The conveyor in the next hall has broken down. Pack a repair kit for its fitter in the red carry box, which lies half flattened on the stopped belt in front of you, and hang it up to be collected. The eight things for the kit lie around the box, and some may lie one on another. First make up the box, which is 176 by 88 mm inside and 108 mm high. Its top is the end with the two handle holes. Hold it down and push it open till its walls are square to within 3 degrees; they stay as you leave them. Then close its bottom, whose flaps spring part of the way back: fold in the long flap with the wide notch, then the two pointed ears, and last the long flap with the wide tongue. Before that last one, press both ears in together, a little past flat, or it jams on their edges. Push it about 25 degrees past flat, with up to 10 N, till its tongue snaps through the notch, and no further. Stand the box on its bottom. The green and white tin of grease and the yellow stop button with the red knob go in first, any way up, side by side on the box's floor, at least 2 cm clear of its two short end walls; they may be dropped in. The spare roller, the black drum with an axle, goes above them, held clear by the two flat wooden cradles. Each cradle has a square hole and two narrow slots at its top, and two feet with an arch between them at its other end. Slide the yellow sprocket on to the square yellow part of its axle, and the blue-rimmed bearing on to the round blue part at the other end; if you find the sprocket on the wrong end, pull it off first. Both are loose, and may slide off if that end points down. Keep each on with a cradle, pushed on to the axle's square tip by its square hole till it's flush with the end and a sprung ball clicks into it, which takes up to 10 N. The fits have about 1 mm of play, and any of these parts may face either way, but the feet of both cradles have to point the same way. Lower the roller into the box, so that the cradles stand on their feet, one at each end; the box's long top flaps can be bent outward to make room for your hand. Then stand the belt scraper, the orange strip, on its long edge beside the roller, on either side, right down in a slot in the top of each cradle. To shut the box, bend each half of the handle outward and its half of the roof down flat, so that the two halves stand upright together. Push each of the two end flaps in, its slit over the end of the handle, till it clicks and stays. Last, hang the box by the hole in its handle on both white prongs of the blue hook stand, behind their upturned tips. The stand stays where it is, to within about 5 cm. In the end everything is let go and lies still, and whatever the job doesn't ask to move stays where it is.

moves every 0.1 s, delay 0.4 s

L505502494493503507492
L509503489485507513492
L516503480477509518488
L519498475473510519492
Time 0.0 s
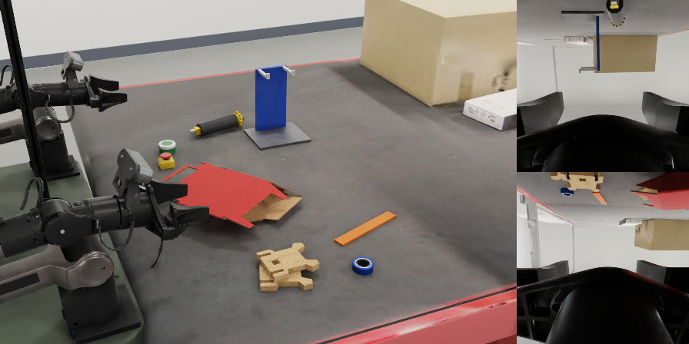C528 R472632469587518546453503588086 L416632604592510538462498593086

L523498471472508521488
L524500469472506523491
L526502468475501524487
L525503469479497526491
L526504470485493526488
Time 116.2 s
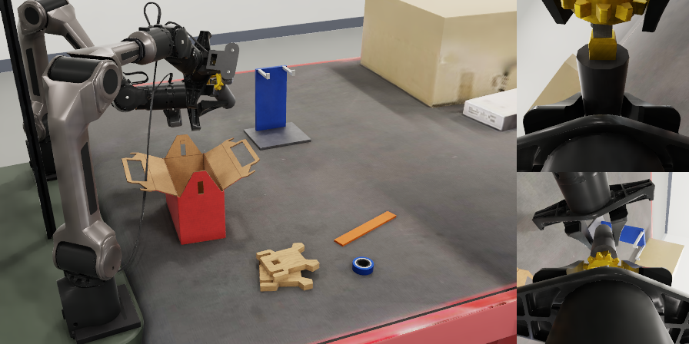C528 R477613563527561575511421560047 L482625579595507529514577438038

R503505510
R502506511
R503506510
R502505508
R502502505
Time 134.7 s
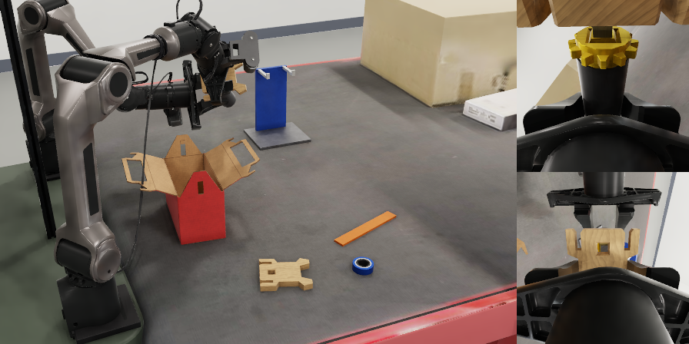C528 R481609560509563577487424563058 L482624579596505529515577438038

L499502499
hold
hold
hold
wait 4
R502502501
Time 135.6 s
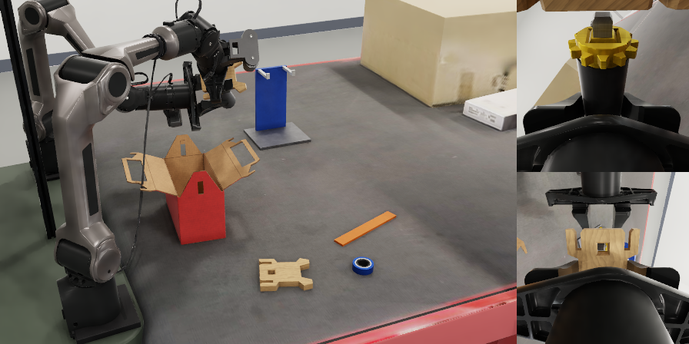C528 R481608559509562578487423563058 L482625579595506529514577438038

R504504503
R504505504
R504506505
R504508506
R503508507
R503507507
R502507508
R502506508
R501506508
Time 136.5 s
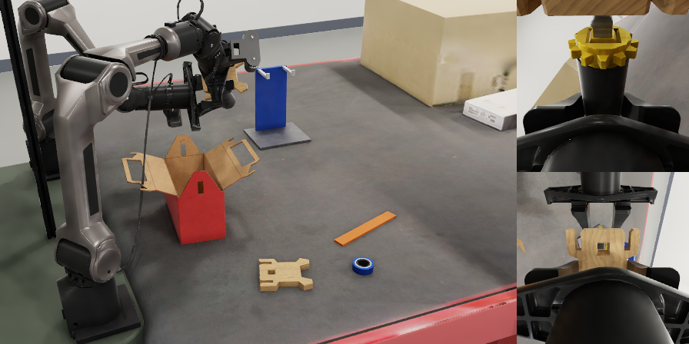C528 R482609560509562578486423562058 L482625579595506529514577438038

R500505507
R500505506
R500504506
R500504505
R500504505
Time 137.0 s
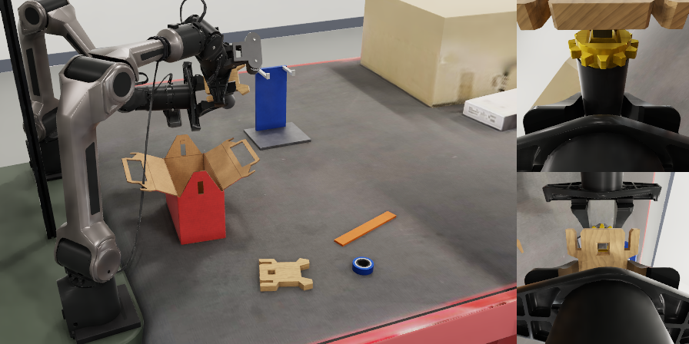C528 R483610561509562578487423563058 L482625580595506530514577438038

R500504505
R500504505
R501502503
R500501501 L501498499
L501498498
L501499498
L501499498
L501499498
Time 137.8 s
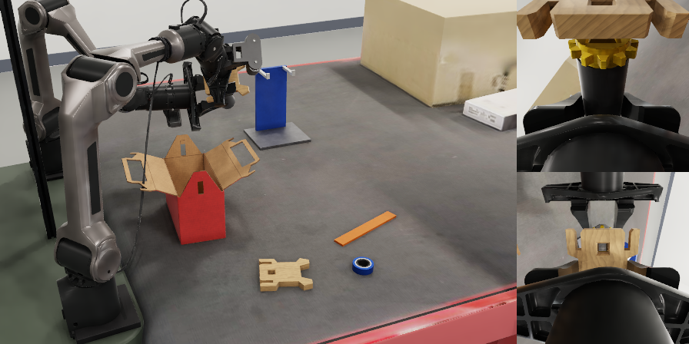C528 R483611563509562578487423563058 L482626580595507530514577438038

R501503503 L501499498
R502506505 L501499498
R502508507 L501499498
R502510508 L500498497
R502510508 L500498496
R502510508 L500497496
R501506505 L500496497
R502506504 L500496497
R501506504 L500497496
R501506504 L500497496
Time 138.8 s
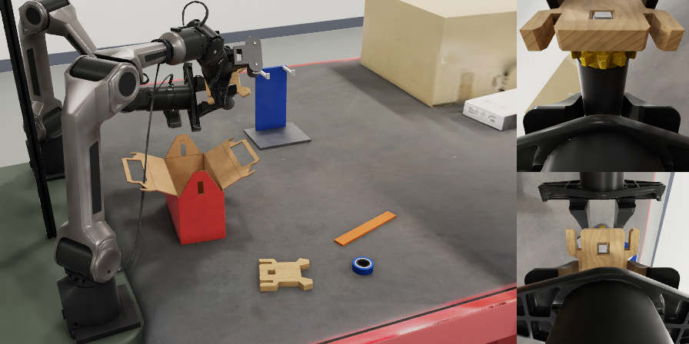C528 R483613565510562578487423562058 L482626581595508531514577438038

R501506504 L500497497
R501506504 L500497497
R501506503 L500497497
R501506504 L500497497
R501506504 L500497497
R501506504 L500497497
R501506503 L500498497
R501506504 L500498497
R501506504 L500497497
R501506504 L500498497
R501506503 L500498497
R501501499 L500498497
R501497495 L500498497
R500498495499501500519 L500497497
R499499497499500500519 L500498498
R499499498499500500513
R498500497 L500505515498495502490
R498500497 L500507517498494502490
R497499497 L500507515498495502490
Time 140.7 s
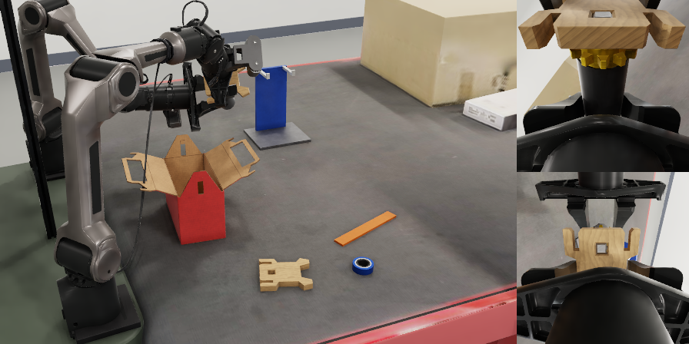C528 R484612565510561578487423562068 L482625578596506527513577438038

R497499497 L500506511498496502490
R495491486 L500505506
R493482475 L500504502
R508488466497503500500 L501503500
R525499461493507501500 L501502499
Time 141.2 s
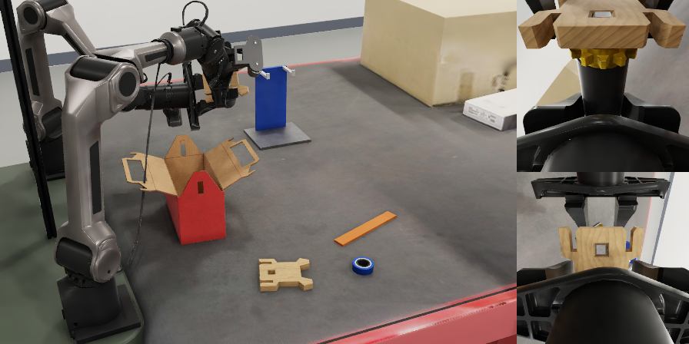C528 R484613565510562578487423563075 L482624578596505528514577438038

R545518457488511502500
R556532454484514504500
R560537452482515504495 L500496498509502501490
R561542450481516505495 L500491497517504502490
R559544447480516506495 L500486496528506503490
